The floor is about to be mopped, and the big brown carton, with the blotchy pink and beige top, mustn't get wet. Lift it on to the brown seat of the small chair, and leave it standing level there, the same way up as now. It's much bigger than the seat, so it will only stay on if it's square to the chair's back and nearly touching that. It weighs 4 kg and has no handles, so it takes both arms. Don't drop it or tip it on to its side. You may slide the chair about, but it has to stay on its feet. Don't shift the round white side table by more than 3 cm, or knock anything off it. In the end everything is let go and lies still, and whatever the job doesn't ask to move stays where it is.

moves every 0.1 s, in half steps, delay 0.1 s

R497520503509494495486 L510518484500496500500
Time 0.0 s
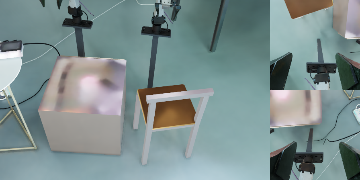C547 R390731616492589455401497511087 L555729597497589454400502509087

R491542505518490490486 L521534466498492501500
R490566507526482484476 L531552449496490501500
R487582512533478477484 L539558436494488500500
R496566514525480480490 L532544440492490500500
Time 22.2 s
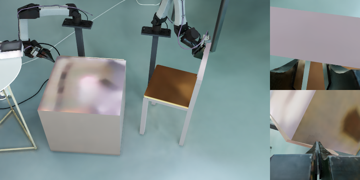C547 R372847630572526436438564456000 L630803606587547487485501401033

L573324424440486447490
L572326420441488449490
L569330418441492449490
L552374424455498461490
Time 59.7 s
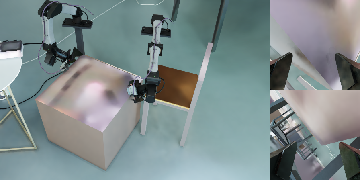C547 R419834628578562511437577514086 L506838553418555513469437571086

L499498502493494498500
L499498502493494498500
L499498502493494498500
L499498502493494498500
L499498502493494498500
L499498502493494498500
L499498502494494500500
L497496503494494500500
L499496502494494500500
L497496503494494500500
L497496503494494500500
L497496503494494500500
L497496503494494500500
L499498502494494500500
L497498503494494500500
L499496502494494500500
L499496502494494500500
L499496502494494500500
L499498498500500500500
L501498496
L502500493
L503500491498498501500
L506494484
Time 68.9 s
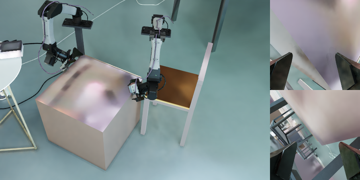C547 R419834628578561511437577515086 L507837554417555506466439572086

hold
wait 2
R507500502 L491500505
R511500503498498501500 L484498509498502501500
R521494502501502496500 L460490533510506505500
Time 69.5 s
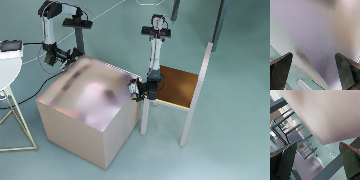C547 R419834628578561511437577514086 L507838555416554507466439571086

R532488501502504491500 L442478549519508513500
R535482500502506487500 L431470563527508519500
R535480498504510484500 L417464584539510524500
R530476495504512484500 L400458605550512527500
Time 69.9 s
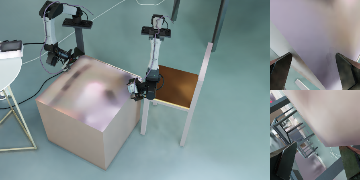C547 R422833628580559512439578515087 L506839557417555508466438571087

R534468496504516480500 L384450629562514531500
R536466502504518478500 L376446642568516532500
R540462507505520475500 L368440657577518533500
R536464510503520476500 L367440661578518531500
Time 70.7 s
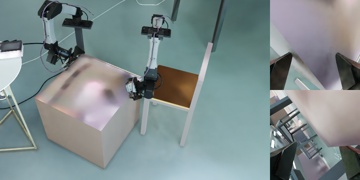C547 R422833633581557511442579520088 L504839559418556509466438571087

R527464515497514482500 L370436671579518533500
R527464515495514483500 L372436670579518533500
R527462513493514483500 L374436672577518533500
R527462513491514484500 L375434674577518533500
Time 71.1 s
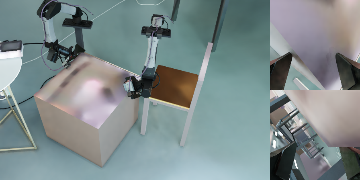C547 R422833639581558511441578522088 L501839561419557512467438571087

R527464513491512484500 L376434678576518536500
R527464513492510481500 L378434677576518536500
R528464510490510482500 L380436676574518536500
R528464510490510482500 L383436678572518539500
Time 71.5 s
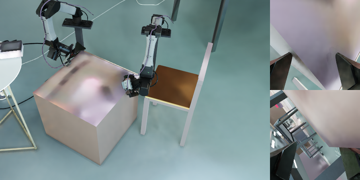C547 R422833645580559513440577522088 L499839565419557514469438572087

R530464510491510484500 L383436680572518539500
R530464510491508484500 L384436677570518539500
R530464510491508484500 L386436677569518540500
R531466507491508484500 L388436676569518542500
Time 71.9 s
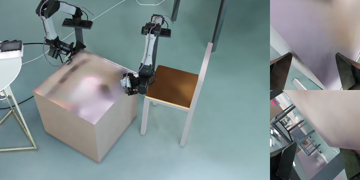C547 R421833650579560516438576520088 L497839568419557514471440574087

R531466507489506485500 L388436676567518542500
R534468509489504485500 L390438674569518542500
R533470511491502484500 L392438675570518544500
R532472501493506483500 L397442665571518541500
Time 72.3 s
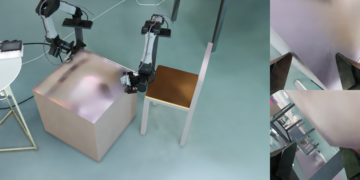C547 R421833653578561516437576518088 L497839570418556512472443577087

R530474495493506483500 L403446655572516539500
R530472495493506483500 L401446655574516538500
R530472495493506483500 L402446659574518538500
R530474495493506483500 L403446661574518538500
R530472495493508483500 L403446661574518538500
R530472495493506483500 L403446661574518538500
R530474495493506483500 L403446661574518538500
R530474495493506483500 L403446661574518538500
R530472495493506483500 L403446661574518538500
R524478495494506487500 L424458628559514530500
R515484495495504491500 L445468594544510522500
R511488497496504493500 L463478565532508515500
R505492496499502496500 L480488537520506511500
R498496501499502498500 L496494516510504505500
R491498505500500500500 L513500494502502501500
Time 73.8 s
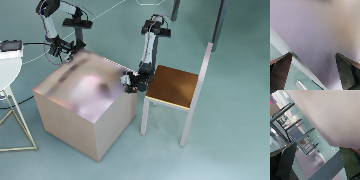C547 R421833653578561517437576517088 L497839571418556512472444578087

R485462511 L516482491
R480426517 L520468490
R465424488490480509500 L528458502
R453434454477458522500 L539448505
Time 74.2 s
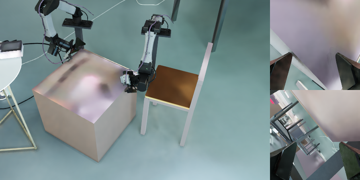C547 R420829653578560516438576518088 L497837570418556513474443578087

R449456421469442528460 L553450517499500502500
R448468397464436534460 L562460538497500505500
R449472380460442535460 L565482564502500508500
R447472372459448536460 L564498573502500508500
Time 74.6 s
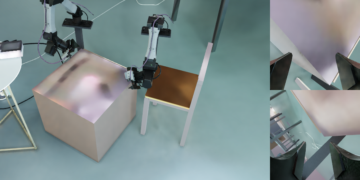C547 R413824638565573522428568488046 L503830573417554512474443578087

R444476364456456534460 L560504574502500508500
R440480357454462535477 L556504569498498509500
R436488357455466537500 L556500560495496510460
R431500356457468538500 L555502558494496508460
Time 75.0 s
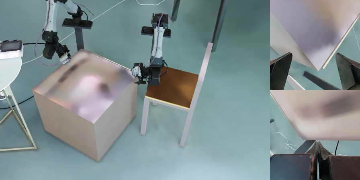C547 R406821615549586515425550458000 L512831586415551513474438574080

R430512358458466542500 L557504556492494507460
R427522357459464544500 L555506558491494505460
R429520348457460551500 L551506564490496503460
R429514329452456556500 L547506565488496502478
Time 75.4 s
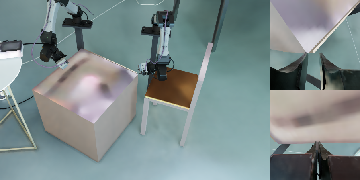C547 R397823592531595503427526436000 L522832599412548509472436571002

R438500316450454561500 L537514568482500503500
R444490310450452563500 L528520573478504504500
R448482309448458564500 L511530570471510507500
R450476306448462564500 L494536569464514511500
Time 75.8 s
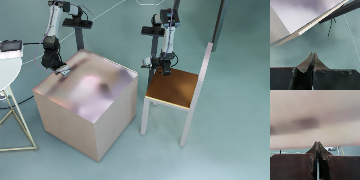C547 R392824570511599491440499420000 L526833611411546505472438573000

R435486319447476560500 L478538553457518517500
R421496328443486555500 L469540541456518520500
R398512349444504542500 L462546532461518522500
R380520361443516532500 L455544530465518523500
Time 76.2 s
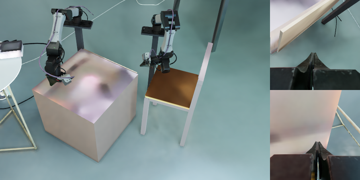C547 R388826548493596473455473415000 L523837617409540503482452586000

R377518385446522523500 L455534511476514518500
R380512407449522519500 L460524491483510513500
R403502427457518517500 L467516474490504507500
R429496432461514516500 L474516468
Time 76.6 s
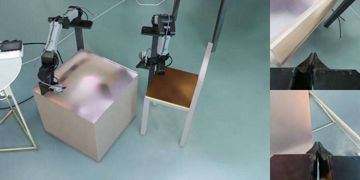C547 R372837539484591461450458424000 L516840617406533506494466594000

R453480435465508515500 L485514484505498503500
R465468440469506514500 L494514494509498502500
R467462445471506513500 L499512502509498502500
R468462449472506513500 L498512509509498502500
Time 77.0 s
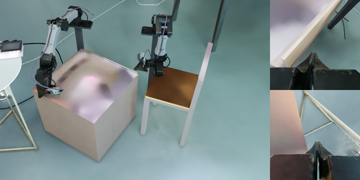C547 R370840537483589458450455426000 L514841614406533505494468594000

R468462451474506512500 L500512513511498501500
R469464453474506512500 L500512515511498501500
R470466457476506511500 L500512515509498502500
R475474466480506510500 L500510513508500500500
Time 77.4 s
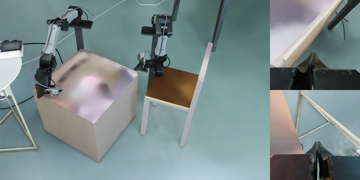C547 R369838534481587454450451428000 L514841614405532505493466594000

R484480474485504507500 L500506506
R492484480489502503500
R498490486492500502500
R500496494 L501500504
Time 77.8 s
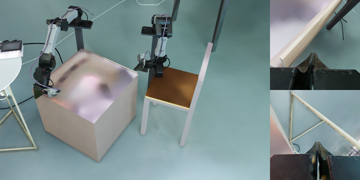C547 R366835531477583449451445433000 L514842614405532505493464593000

L502500506
R502502501 L501500504
R503504503 L502500506
R503504503 L502500506
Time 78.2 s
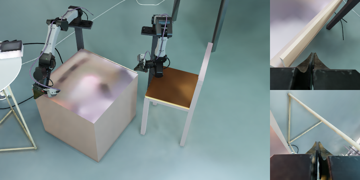C547 R366835530476582448451443434000 L514842614405532505493464593000

R503504503 L501500504
R503504503
R503504503
R503504503
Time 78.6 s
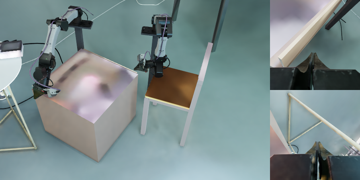C547 R366835530476582448451443434000 L514842615405532506493463593000

R503504503
R503504503
R503504503
R503504503
R503504503
R503522510508498498500 L494502494494500502500
R501542516513498496500 L488502487492500500500
R504550528521498494500 L487502483492500500500
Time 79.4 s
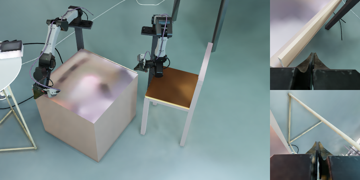C547 R366836530476582448451444433000 L513842615405532506493463593000

R506548540527498494500 L483500480494500502500
R505536544527498494500 L487498479
R504524541525498494500 L487498479
R505518536521498494500 L489498478
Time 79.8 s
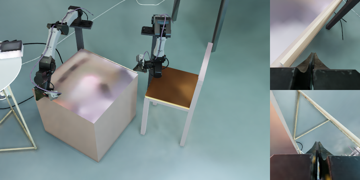C547 R367843535478588458450453427000 L512843614406533507494463593000

R504518534517498495500 L492498480494498502500
R515538556527498492500 L490492466487496504500
R525558574534498488500 L489488451480496508500
R533572596542500485500 L488482439472498511500
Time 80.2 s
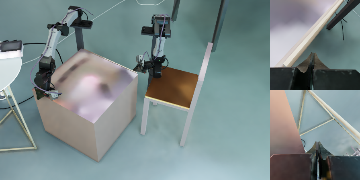C547 R367844538479591464449458425000 L511843612406533506493464593000

R542582611547500482500 L486476433467498514500
R547592634554502479500 L489468422462498514500
R551606662566504476500 L492464417460498512500
R547608695575512477500 L497458407455496511500
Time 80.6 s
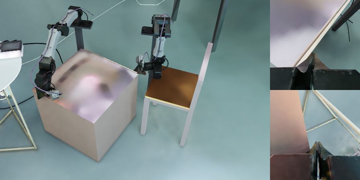C547 R368845539480591465450460423000 L511843608405532503493470595000

R545608725583522479500 L500454391449496511500
R538596743587530484500 L504452382444496509500
R533590762592540485500 L507450372442496507500
R531584775594548486500 L511450363439496504500
